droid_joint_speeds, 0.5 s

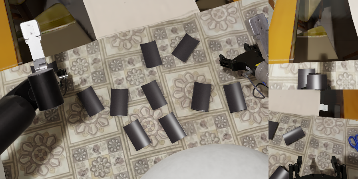R joints -12 53 2 -116 62 49 -15, 451 -306 100, 70 14 -70, 20 -98 0, 69. L joints -74 41 98 -89 -126 18 55, 527 204 46, 49 6 -87, 10 -100 -2, 49. Camera 110 61 1080, 30 -7 -95, -23 -97 0

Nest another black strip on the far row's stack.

[0.00, 0.00, 0.00, 0.00, 0.00, 0.00, 0.00, 0.00, 0.01, 0.07, 0.01, 0.03, 0.04, 0.05, -0.12, 0.49]
